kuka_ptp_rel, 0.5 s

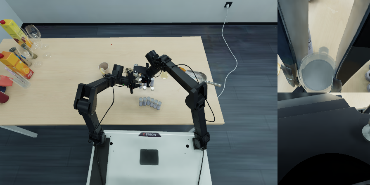R joints 36 123 118 -62 -26 -48, 358 59 145, -2 56 -83, 100 1 -2, 25. L joints -17 101 62 -13 50 47, 358 64 100, 15 -85 -51, -98 -18 2, 23. Camera -159 45 957, 47 3 -88, 3 -100 -1

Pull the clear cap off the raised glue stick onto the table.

R: PTP_REL {A1 0.08, A2 1.70, A3 9.61, A4 -7.78, A5 0.04, A6 0.09}
R: GRIP(0.0)
L: PTP_REL {A1 0.04, A2 0.05, A3 0.16, A4 -0.02, A5 -0.20, A6 0.01}
L: GRIP(0.0)
